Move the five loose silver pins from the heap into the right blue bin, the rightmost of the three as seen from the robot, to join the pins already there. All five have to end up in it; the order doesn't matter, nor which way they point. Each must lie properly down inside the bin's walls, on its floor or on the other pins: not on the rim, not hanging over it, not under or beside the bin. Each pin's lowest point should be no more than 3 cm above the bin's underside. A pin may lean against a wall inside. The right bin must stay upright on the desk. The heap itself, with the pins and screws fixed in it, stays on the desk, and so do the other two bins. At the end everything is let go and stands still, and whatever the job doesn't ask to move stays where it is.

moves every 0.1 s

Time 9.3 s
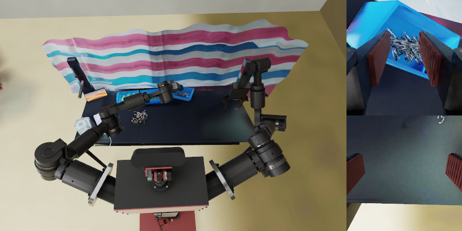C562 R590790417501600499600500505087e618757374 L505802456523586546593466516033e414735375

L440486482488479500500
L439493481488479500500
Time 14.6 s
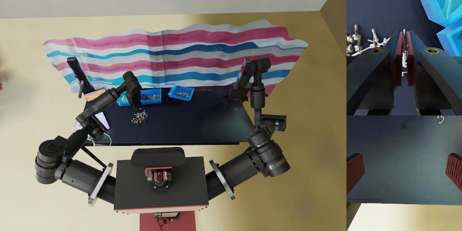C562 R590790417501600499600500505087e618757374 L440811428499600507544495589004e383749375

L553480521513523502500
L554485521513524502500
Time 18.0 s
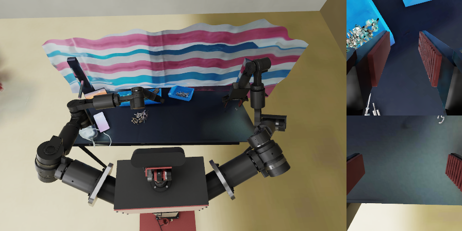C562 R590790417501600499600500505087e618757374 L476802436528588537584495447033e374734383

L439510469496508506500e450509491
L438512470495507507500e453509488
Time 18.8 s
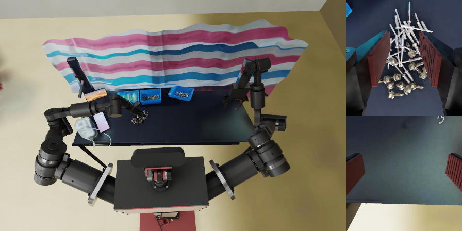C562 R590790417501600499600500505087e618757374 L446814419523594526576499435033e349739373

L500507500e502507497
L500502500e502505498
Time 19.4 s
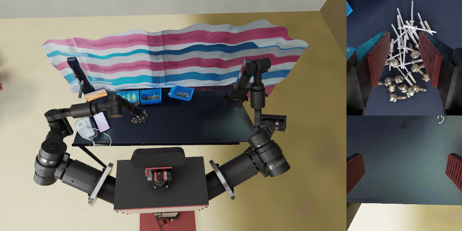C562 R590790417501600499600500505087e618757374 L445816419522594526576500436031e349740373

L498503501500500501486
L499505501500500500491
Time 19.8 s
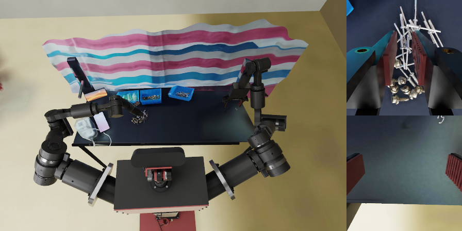C562 R590790417501600499600500505087e618757374 L445817420522594526577500436017e349740372

L500504501
L500503500
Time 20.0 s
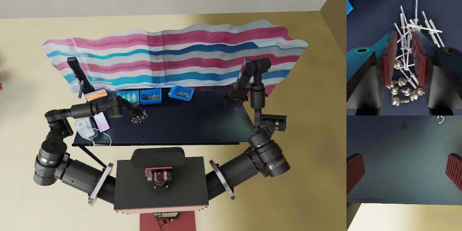C562 R590790417501600499600500505087e618757374 L445818420522594526577500436017e349740372

L500502500
hold
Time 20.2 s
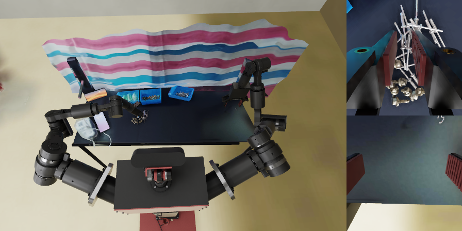C562 R590790417501600499600500505087e618757374 L445818420522594526577500436017e349741372

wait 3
L501501500
L500502501
hold
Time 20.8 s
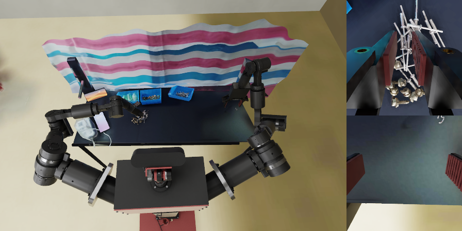C562 R590790417501600499600500505087e618757374 L445818420522594526577500436017e349741372

hold
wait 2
L500500500500500500495
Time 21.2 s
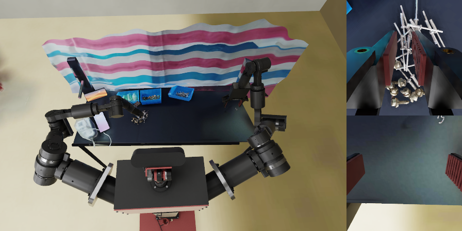C562 R590790417501600499600500505087e618757374 L445818420522594526577500436017e349741372

L500500500500500500495
L500501500500500500495
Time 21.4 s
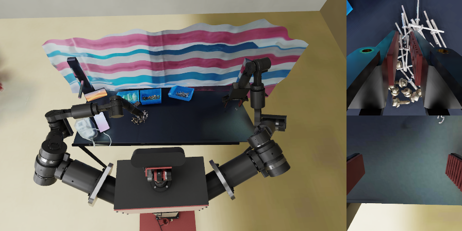C562 R590790417501600499600500505087e618757374 L445818421522594527577500436013e349741372

L500500500500500500495
L500500500500500500495
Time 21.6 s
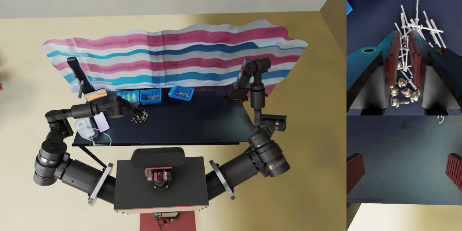C562 R590790417501600499600500505087e618757374 L445818421522594527577500436011e349741372

L500500500500500500495
L500500500500500500495
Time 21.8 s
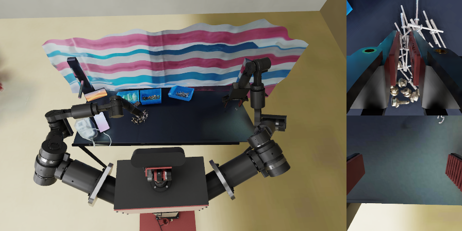C562 R590790417501600499600500505087e618757374 L445818421522594527577500436011e349741372

L500500499500500500495
L500498500500500500507
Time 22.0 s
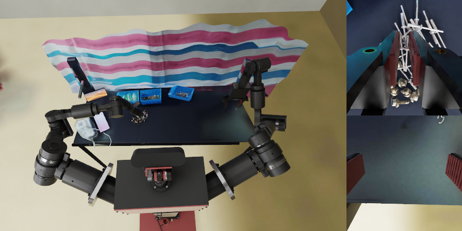C562 R590790417501600499600500505087e618757374 L445818421522594527577500436010e349741372

L500496500
L500492500
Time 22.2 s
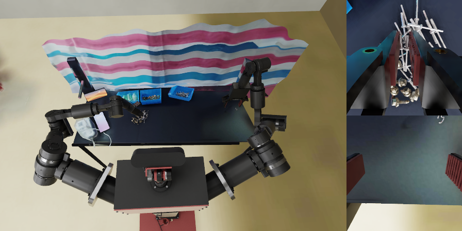C562 R590790417501600499600500505087e618757374 L445818420522594526577500436011e349740372

L500489500
L500489500
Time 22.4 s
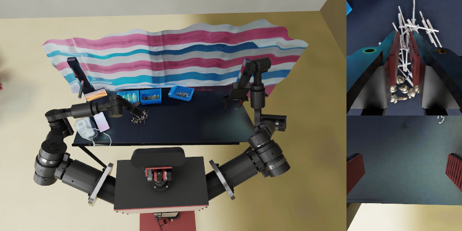C562 R590790417501600499600500505087e618757374 L445816419522594526576500435011e349740373

L500489500
L500493501
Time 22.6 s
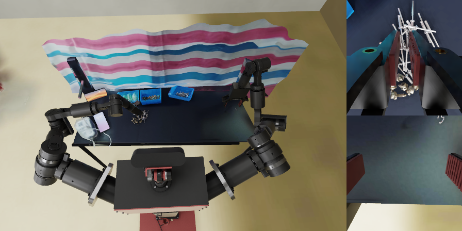C562 R590790417501600499600500505087e618757374 L445814419522594526576500435011e349739373

L501497501
hold
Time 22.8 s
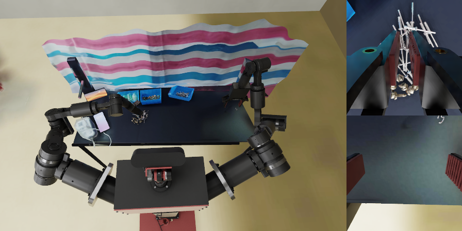C562 R590790417501600499600500505087e618757374 L446814420522594526576500435011e349739373

hold
hold
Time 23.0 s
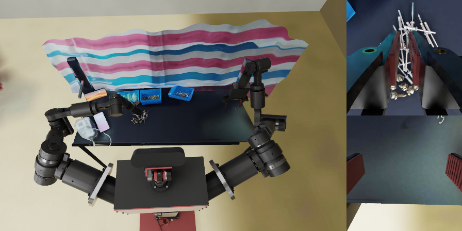C562 R590790417501600499600500505087e618757374 L446814420522594526576500435011e349739373

hold
L505492503501500499500
L511484506501499498500
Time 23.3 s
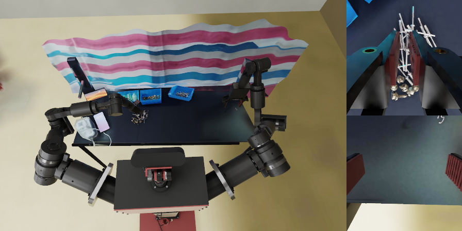C562 R590790417501600499600500505087e618757374 L446812421523594527577500436011e350738374

L530479516502499496500
L547476525504499495500
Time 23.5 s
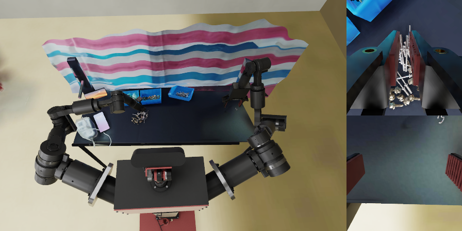C562 R590790417501600499600500505087e618757374 L453807425525592529577499437011e355737377

L556479528504499495500
L558482529504500495500
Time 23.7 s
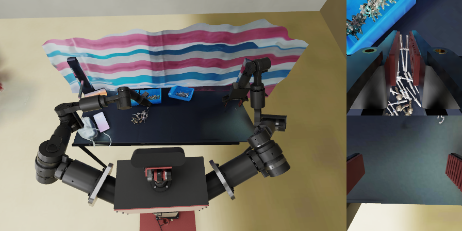C562 R590790417501600499600500505087e618757374 L461804430527591531578498437011e361736379

L558487528504500494500e546500506
L558489529504499494500e547501503
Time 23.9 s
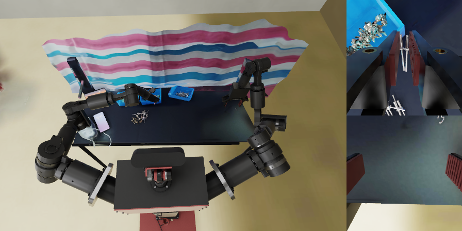C562 R590790417501600499600500505087e618757374 L476801439531588535578497438011e373736382

L559492528503499495500
L559493529504499495500
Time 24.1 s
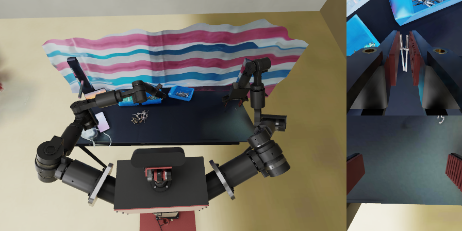C562 R590790417501600499600500505087e618757374 L487799446534586538579495438011e383735382

L559498529504499494500
L558502528504500495500
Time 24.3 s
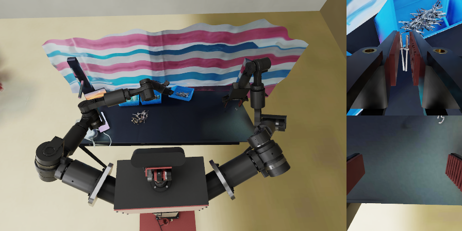C562 R590790417501600499600500505087e618757374 L499799453538583541579494439011e393734382

L551511524503499495500
L545519521503499495500
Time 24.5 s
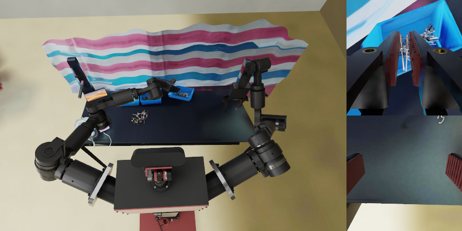C562 R590790417501600499600500505087e618757374 L509802459540581543579493439011e402733381

L527527512503500497500
L512531504502499498500
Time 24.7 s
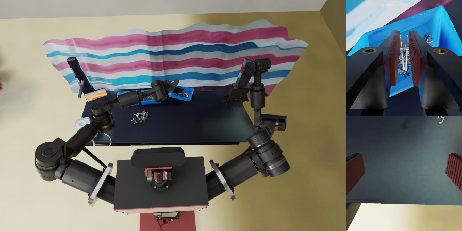C562 R590790417501600499600500505087e618757374 L514807461542579545579492439011e407735378

L504523500
L500515499500500499500
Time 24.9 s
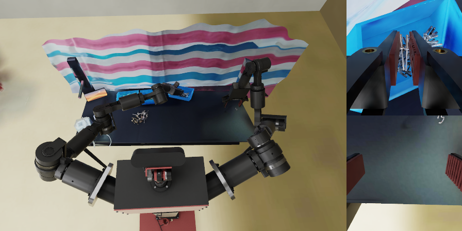C562 R590790417501600499600500505087e618757374 L515812461542578545579492439011e408737377

L500507500
L500503500
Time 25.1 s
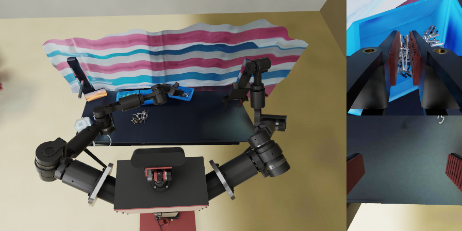C562 R590790417501600499600500505087e618757374 L515813461543578545579492439011e408737377

hold
hold
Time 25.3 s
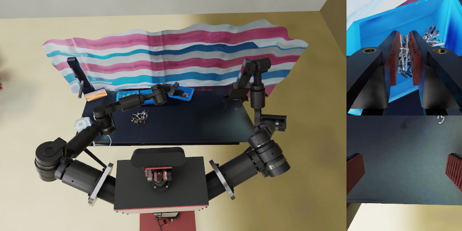C562 R590790417501600499600500505087e618757374 L515813461543578545579492440011e408737377

hold
L500499500501500500524
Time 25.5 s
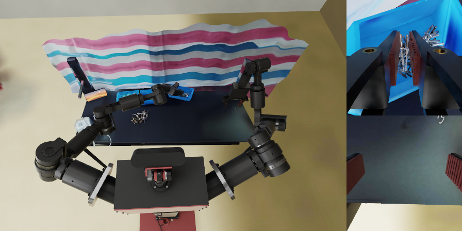C562 R590790417501600499600500505087e618757374 L515813462543578546579492440013e408737377

L500498500500500500524
L499491499500504502518
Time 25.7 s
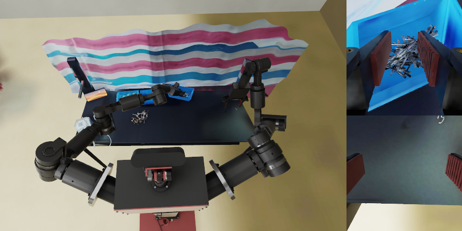C562 R590790417501600499600500505087e618757374 L515812461543578545578493438031e408737377

L499483499500506503500
L480473492498512507500
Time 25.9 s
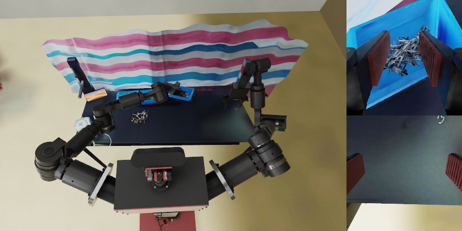C562 R590790417501600499600500505087e618757374 L514809459543581541573495432033e406734379

L461467485498518512500
L448476482498519512500
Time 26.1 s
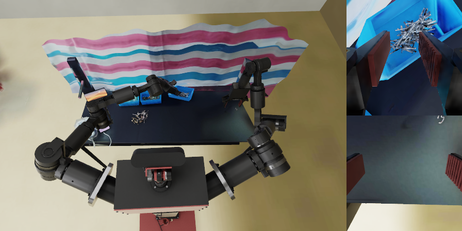C562 R590790417501600499600500505087e618757374 L507804456541584535565500424033e402731382

L441489479498519512500
L438498477497519512500
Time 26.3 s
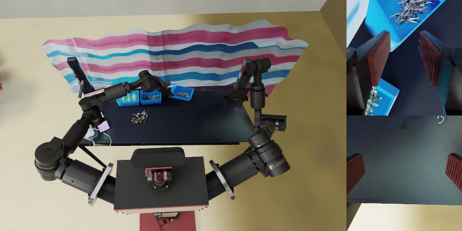C562 R590790417501600499600500505087e618757374 L496801450538588527552504415033e393729384

L438501478497519512500
L437504478497518513500
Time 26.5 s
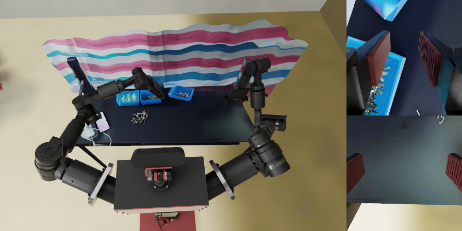C562 R590790417501600499600500505087e618757374 L480802443532593518534506406033e383728386

L438506477498519513500
L438507477498519513500
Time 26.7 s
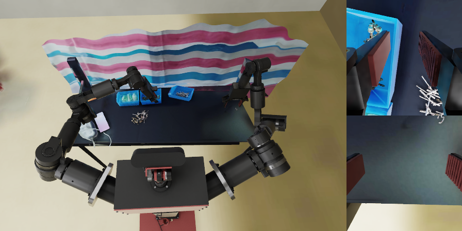C562 R590790417501600499600500505087e618757374 L468803437525596512518507402033e377727386

L438509476498519513500
L439511477498519513500
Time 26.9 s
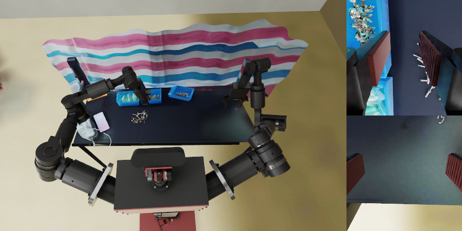C562 R590790417501600499600500505087e618757374 L455805432517598507502506400033e371726386

L439513477498519513500
L445514478498516511500e478508494
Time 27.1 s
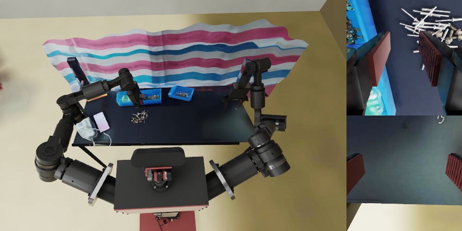C562 R590790417501600499600500505087e618757374 L443807426509600503487504401033e366727385

L451516480498513510500e480511493
L467520485499509507500
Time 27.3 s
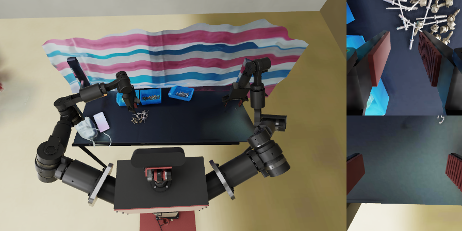C562 R590790417501600499600500505087e618757374 L435811422503600501478501403033e363729383

L479522491500505504500
L490517495500502502500
